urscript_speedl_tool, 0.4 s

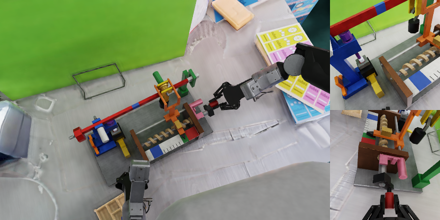R 156 879 335, -80 55 -25, -45 -27 85, 16. L -98 877 129, -13 65 75, 98 20 0, 0. Camera 928, 0 94 34, 100 0 0

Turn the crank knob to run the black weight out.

speedl(in_tool([0.000, -0.001, -0.001, 0.00, 0.00, 0.00]), a=5) # right
rq_move(205) # right
speedl(in_tool([0.000, 0.000, 0.000, 0.00, 0.00, 0.00]), a=5) # left
rq_move(255) # left
